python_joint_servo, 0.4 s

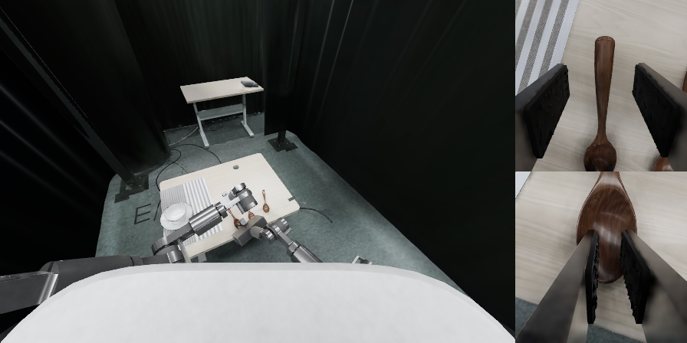R joints 123 -103 -132 -49 15 40 -2, 481 98 24, 50 45 -74, 67 -75 0, 13. L joints -112 -109 142 -65 21 97 -94, 561 169 114, 33 31 -89, 67 -74 -1, 42. Torso joints 257. Base. Camera 61 1 903, 69 0 -72, 0 -100 0
right.servo_j([2.151, -1.794, -2.305, -0.862, 0.261, 0.701, -0.041])
right.gripper.move(0.013)
left.servo_j([-1.962, -1.909, 2.470, -1.140, 0.361, 1.688, -1.634])
left.gripper.move(0.042)
torso.move(0.257)
base.move(0.000, 0.000, 0.000)

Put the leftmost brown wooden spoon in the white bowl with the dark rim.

right.servo_j([2.143, -1.796, -2.306, -0.864, 0.247, 0.702, -0.032])
right.gripper.move(0.012)
left.servo_j([-1.971, -1.909, 2.470, -1.106, 0.360, 1.667, -1.637])
left.gripper.move(0.041)
